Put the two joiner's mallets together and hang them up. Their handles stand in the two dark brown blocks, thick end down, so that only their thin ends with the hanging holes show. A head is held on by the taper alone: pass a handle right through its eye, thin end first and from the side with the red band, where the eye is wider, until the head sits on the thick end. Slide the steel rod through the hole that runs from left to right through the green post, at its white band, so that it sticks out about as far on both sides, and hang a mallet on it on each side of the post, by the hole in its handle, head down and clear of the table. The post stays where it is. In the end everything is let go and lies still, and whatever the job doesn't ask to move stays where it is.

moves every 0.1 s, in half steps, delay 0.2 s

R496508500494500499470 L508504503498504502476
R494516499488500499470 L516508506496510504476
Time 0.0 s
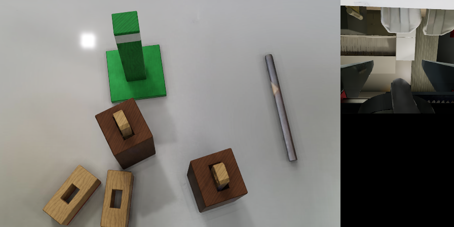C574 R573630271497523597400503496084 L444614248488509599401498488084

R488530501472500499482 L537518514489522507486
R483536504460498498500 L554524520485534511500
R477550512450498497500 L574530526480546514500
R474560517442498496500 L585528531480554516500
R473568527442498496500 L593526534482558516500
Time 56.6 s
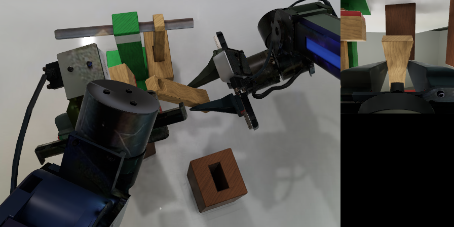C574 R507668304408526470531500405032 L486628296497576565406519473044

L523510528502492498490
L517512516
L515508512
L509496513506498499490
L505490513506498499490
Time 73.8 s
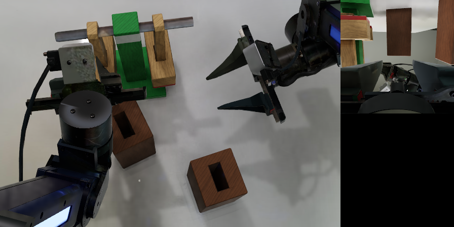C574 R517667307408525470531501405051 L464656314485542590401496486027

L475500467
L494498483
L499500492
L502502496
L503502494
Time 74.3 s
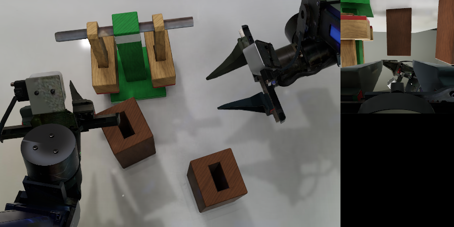C574 R517667307408525470531501405051 L457656307485541590401496485027

L503504494
L503504494
L502502496
hold
hold
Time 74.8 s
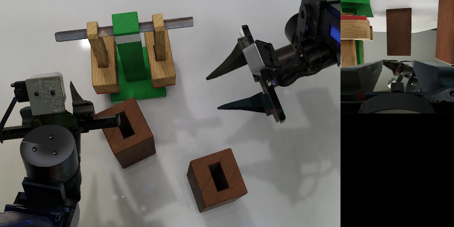C574 R517667307408525470531501405051 L457657306486541590401496486027

hold
hold
hold
hold
hold
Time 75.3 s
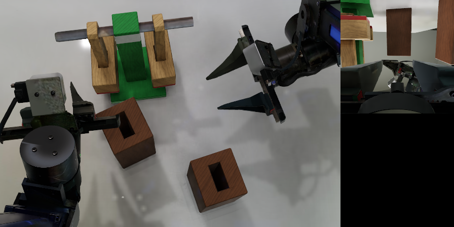C574 R517667307408525470531501405051 L457656306486541590401496486028

hold
hold
hold
hold
hold
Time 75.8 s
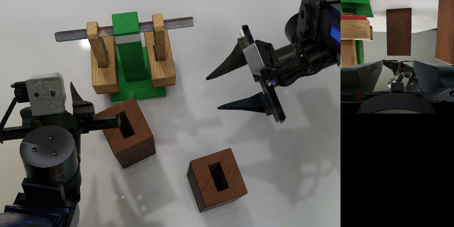C574 R517667307408525470531501405051 L457656306486541590401496486028

hold
hold
hold
hold
hold
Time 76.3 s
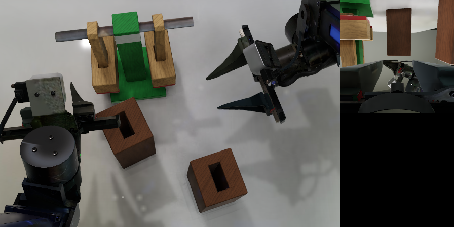C574 R517667307408525470531501405051 L457656306486541590401496486028

done
